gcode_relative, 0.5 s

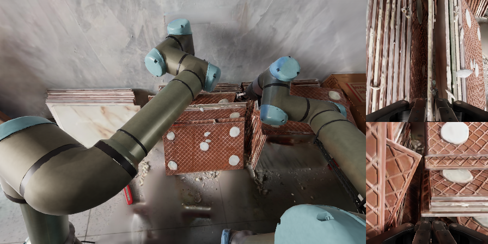R 610 -308 240, 37 1 -93, -2 100 0, 0. L 619 -65 260, -12 -21 -97, -99 -2 13, 9. Camera 126 26 858, 52 -6 -85, -6 -100 3

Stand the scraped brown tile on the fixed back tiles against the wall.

T1 G91 G1 X0.0 Y0.0 Z0.0 A0.0 B0.0 C0.0 S0.0
T2 G91 G1 X0.1 Y4.4 Z23.7 A0.1 B-0.3 C0.0 S0.2
